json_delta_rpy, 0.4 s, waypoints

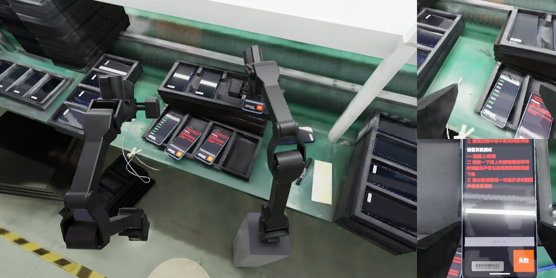R 440 -190 209, 43 -13 -90, -30 -95 0, 73. L 356 226 277, 77 -1 -64, -1 -100 -1, 86. Camera -149 -35 866, 53 2 -85, 1 -100 -2

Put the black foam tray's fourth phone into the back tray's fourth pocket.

{"right": {"position": {"x": 19.5, "y": -19.5, "z": -1.4}, "rotation": {"roll": -0.4, "pitch": -0.8, "yaw": 0.1}, "grip": 0.68}, "left": {"position": {"x": 0.0, "y": -0.1, "z": 0.0}, "rotation": {"roll": 0.0, "pitch": -0.1, "yaw": 0.0}}}
